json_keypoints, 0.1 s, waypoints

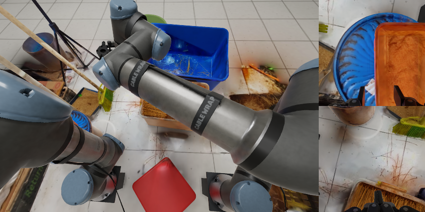R 446 187 516, -5 20 -98, 97 25 0, 0. L 281 613 405, -10 -11 -99, -96 -23 13, 45. Camera 71 -3 1015, 44 5 -89, 6 -100 -3
{"right": {"points": [452.9, 163.4, 633.9, 436.6, 184.9, 516.5, 456.0, 189.9, 516.5]}, "left": {"points": [293.6, 626.9, 523.7, 249.8, 605.5, 409.3, 312.9, 620.7, 401.0]}}

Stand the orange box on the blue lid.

{"right": {"points": [453.8, 162.4, 634.3, 437.0, 184.0, 517.1, 456.3, 189.2, 517.0]}, "left": {"points": [303.0, 636.9, 603.7, 259.4, 616.1, 489.2, 322.0, 631.3, 481.0]}}
